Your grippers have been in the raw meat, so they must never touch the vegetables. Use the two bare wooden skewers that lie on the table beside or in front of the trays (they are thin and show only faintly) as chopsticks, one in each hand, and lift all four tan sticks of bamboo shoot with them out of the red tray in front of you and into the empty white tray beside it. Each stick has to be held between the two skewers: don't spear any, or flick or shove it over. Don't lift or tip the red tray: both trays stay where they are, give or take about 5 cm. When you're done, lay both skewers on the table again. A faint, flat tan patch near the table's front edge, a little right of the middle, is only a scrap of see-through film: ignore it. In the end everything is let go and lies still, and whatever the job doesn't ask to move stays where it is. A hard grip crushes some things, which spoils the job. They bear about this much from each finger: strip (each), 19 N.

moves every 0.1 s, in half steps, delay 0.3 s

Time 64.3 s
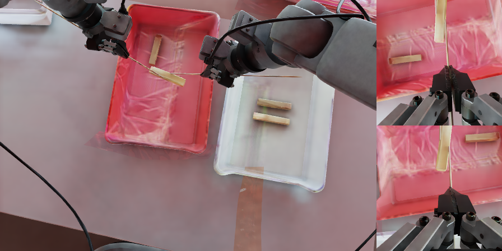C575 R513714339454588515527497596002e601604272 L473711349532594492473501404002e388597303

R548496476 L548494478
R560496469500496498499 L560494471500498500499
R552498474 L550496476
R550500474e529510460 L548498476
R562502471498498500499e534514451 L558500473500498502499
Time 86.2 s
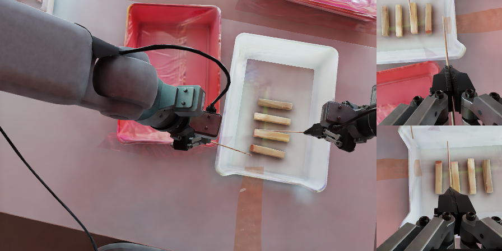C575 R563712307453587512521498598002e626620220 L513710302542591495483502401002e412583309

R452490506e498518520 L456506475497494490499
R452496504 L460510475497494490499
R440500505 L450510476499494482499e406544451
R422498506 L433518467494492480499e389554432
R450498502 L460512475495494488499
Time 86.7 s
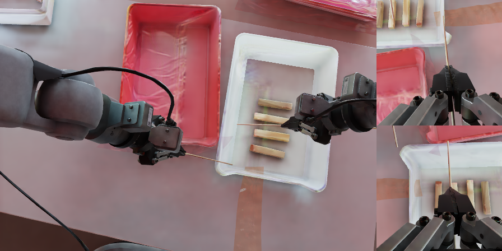C575 R551710310453587512521498598002e625623226 L501711296555584496487504401002e391588301

R452502504 L460514475495494490499
R440504509500498500499 L450514474499496482499
R424504506 L435522469496492480499
R452502502 L459516483497492490499e443536432
R452506502 L457518485497492490499e446538424
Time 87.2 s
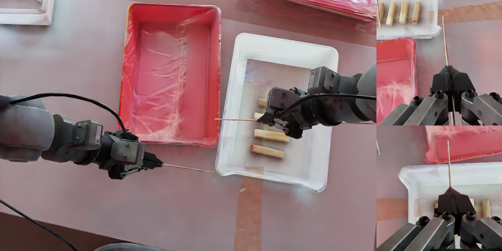C575 R536710313453587512520497598002e623625234 L487714289567574497491504400002e371597286

R440510509 L450516480499494482499
R424510506500496502499 L434526475495492482499
R452506502 L457518489497494490499
R454516502 L462520495499492490499e482520449
R444528508498498500499e474510550 L455522485501494484499e499492492
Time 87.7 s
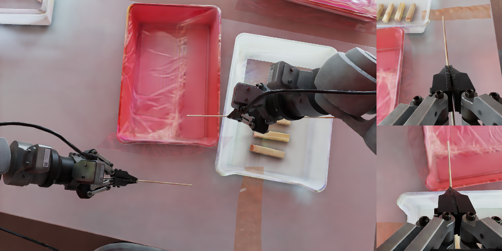C575 R521711316452587512519497598002e619628245 L474719281577564498495502400002e357606267

R430534503e467510561 L440534478497492486499
R464524503 L453530484
R480538498 L471530492498500500499
R480560500 L486526499e500518504
R471574492e476522530 L486530503500496498499e493532485
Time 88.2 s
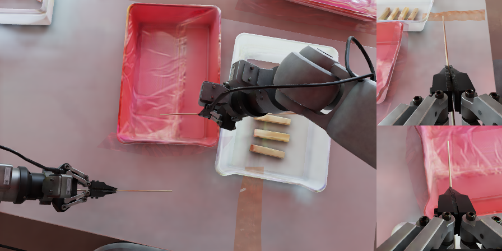C575 R509716317452587511517497598002e614631255 L466723278584554502501501400002e353609258

R483548493e484502523 L490520497
R475542494 L492522505
R460546503 L496528506
R465538491 L498526498e513506543
R469522492 L500520496
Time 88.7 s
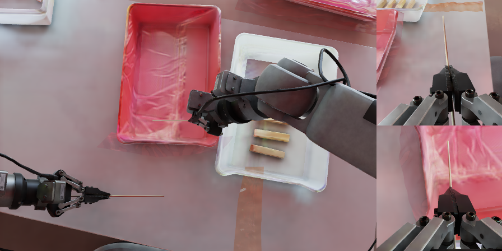C575 R504728318452587511518497598002e610634261 L463728277585553502502501400002e353614257

R458512499e473494534 L498520500
R454506496e473488538 L498516502
R470504498 L500508500
R474502500 Le498506494
R470502498 Le495506490
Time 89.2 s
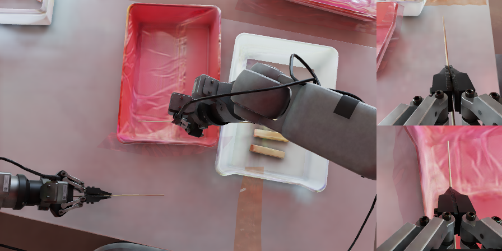C575 R493734318451587510517498598002e603637268 L462734277584554502503500400002e355615265

R468502496e478482528 L498500504
R470502498e476474532
R474502498
R474502498
R474502496
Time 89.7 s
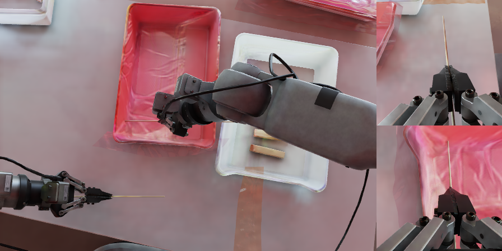C575 R486734319452587511518498598002e598635274 L462734277584554502502500400002e355616265

R474502498e476476526
R478500498e476466528
R494502498
R496504498 Le495506486
R488502497e483478517 Le495506486
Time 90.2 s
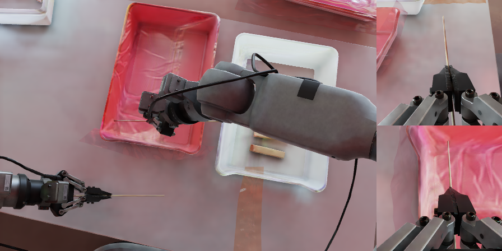C575 R479734319451587510517498598002e593632280 L462734277584554502502501400002e355616265

R484502497e478470522
R494502498
R496504498
R492502499
R494502496e485478513
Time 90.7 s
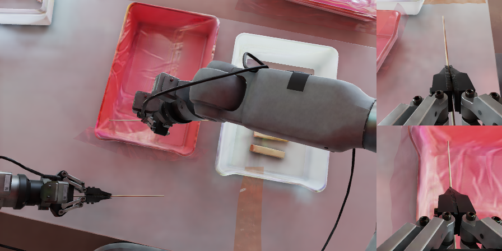C575 R477734319452587510517498598002e589627283 L462734277584554502502501400002e355616263

R498502496e489478511
R504502498
R500502496
R500502496
R500502496
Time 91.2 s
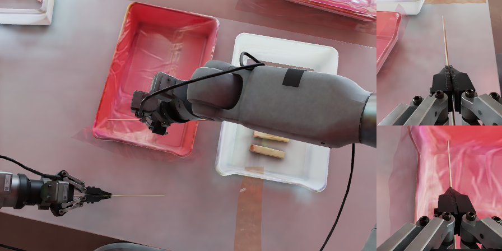C575 R477734319452587510517498598002e587624285 L462734277584554502502501400002e354616263

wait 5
R510484497 L500502500
R522470496 L502504500
R538456493 L502506502
R543448485502500502499e538444471 L504508500
R537456485e530446476 L504508500
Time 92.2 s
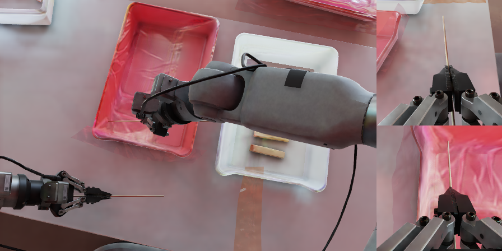C575 R479732318452587510517498598002e590622283 L462735277584554503503501400002e355617264

R541464481502500504499 L502508498
R546462472500500506499 L504508498e503508508
R556462468500502506499 L504510500e503510508
R531472480 L502506500
R532482473500502506499e531480460 L502506498
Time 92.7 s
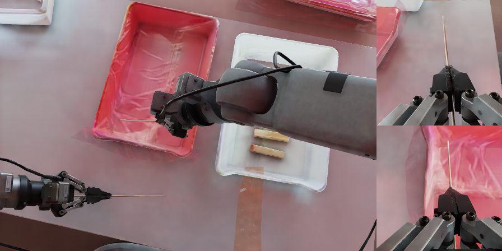C575 R490721314449585512518497598002e600612275 L462737277584554503503501400002e356617266

R543480463503502510499e545484438 L506508500
R559480455503504508499 L506510498
R532486467 L504506498
R529492466501502508499 L504506498
R543494457503502512499 L504508500e502510504
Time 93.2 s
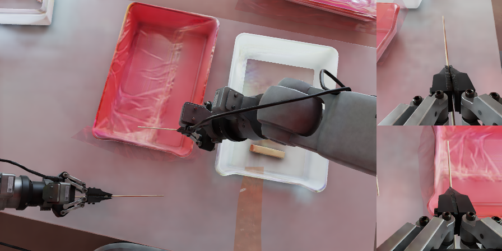C575 R500716308444582515521496598002e610608261 L462738277584554503503501400002e356619268

R556498448501504512499 L504508500e502512504
R529496466501502508499 L504506500
R529502466501504508499e525522428 L502506500
R539504455503504512499e529530402 L504508500
R548510446501506514499 L506508500
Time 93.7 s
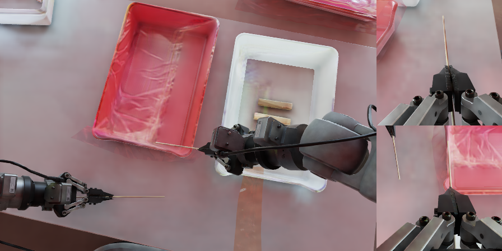C575 R511714297438576518524497597002e621610240 L462741277584554502503501400002e357620269

R527506464501504508499 L506504498
R527510464501504508499 L506504498e500510498
R535512453503504512499 L506508500e500512500
R548524442501506514499 L502510502
R531516466501504508499 L500506500
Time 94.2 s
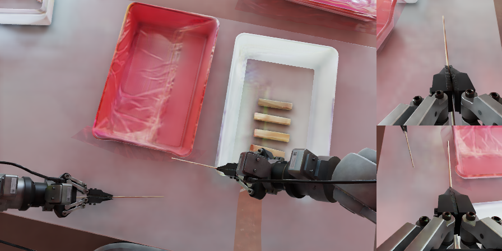C575 R519714287431569522526495596002e626615219 L462742277584554502502501400002e358622270

R532522467500506506499 L504506500
R537526459503504512499 L506508500
R548538446499506512499 L506510498
R534528467498504506499 L506506498
R528532470500504506499 L506506500e502512500
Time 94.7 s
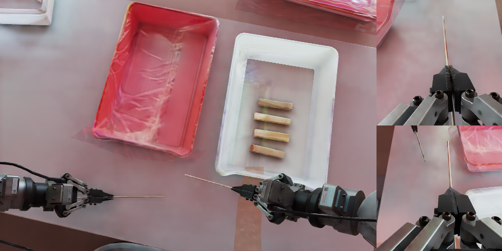C575 R527718277426562526530495595002e626617204 L461744277584554503503501400002e358623271

R531540464503502508499 L508508499e502514500
R543558453499504508499 L504512500
R530540472 L502510500
R524548476498502502499 L506508500
R520556478502502506499 L508510499
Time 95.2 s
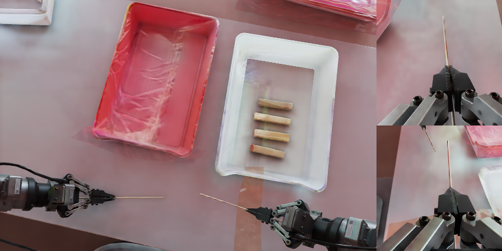C575 R536727267421553530534497594002e625619200 L461747277584554503503501400002e359625272

R525570466498502504499e504526552 L508512497
R520552472e500524522 L508508497e502512500
R513540489 L508506499e500512496
R506536500 L504506502
R506538498 L500508500
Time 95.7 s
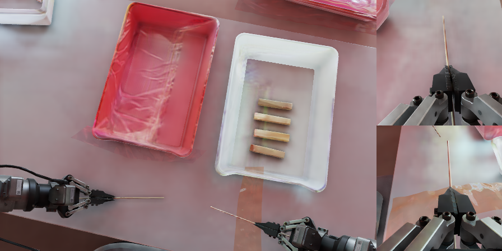C575 R541740261419550532536498593002e626622210 L462749277584554502502501400002e360627273

R506532494 L502504498
R506526494500500500499 L506502500
R504520496e498520500 L508502499
R504518496e497518492 L508502499
R504514500 L508500499e498508494
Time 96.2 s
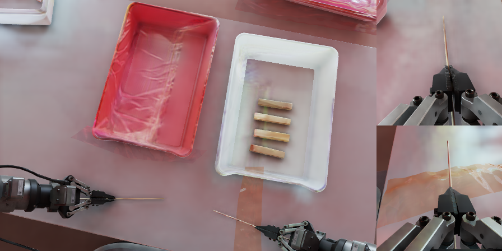C575 R541747261419549532536498593002e626626216 L461751277584554502502501400002e359629273

R504514500 L508500499e497508492
R502514502 L504502502
R504512502
R502506500
R502502502e499508490
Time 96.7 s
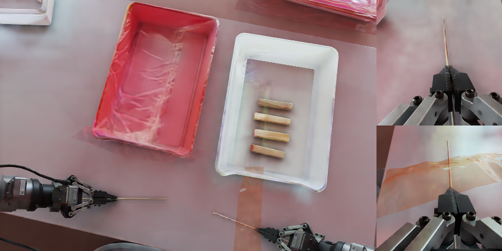C575 R542750260419549532536498593002e625629217 L462751277584554502502501400002e359630272

Re499506490
hold
hold
hold
hold
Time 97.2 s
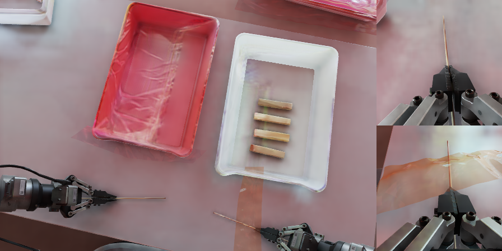C575 R542751260419549533536498593002e625631217 L462751277584554502502501400002e359630272

hold
R500500500500500502517 L500500498500500500517
R500500500500500502517 L500500498500500500517
R500500500500500500513 L500500500500500500513
hold
hold
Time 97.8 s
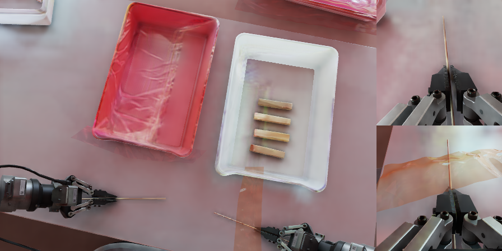C575 R542752260419549532536498593014e625631217 L462751277584554502502501400014e359630272

hold
hold
R500488500500500500528 L500486500500500500527
R502474500500500500528 L498474500500500500527
R508450499500500502519 L488450501500498500519
R514432499500500502505 L480434502500498500505
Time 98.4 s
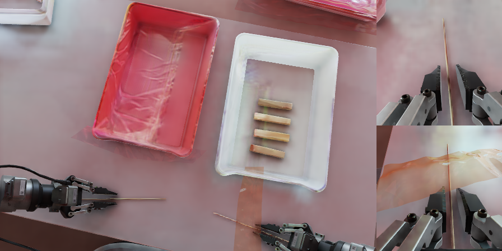C575 R542751260419549532536498593021e625630216 L462751277584554502502501400022e359629271

R526416496e496446400 L468414504
R534404495 L460402505
R544402493 L453400512
R547404490 L451400512
R528444500 L469442512e496466426
